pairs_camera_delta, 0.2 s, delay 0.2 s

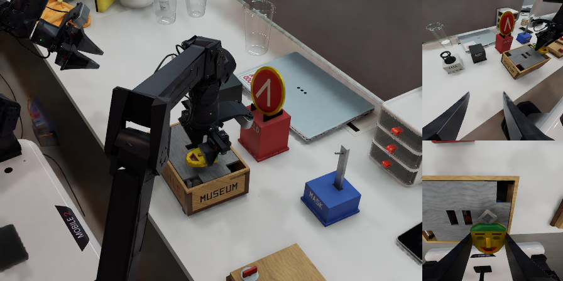R -15 27 1128, 0 75 66, 46 59 -67, 52. L -271 -193 1267, 85 37 38, 5 65 -75, 59. Camera 890, 0 -75 -66

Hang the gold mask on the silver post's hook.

R: position x=-1 y=-1 z=-2 rotation rx=-0.2 ry=-0.1 rz=+0.0 grip=-41 | L: position x=+0 y=+0 z=+0 grip=+1
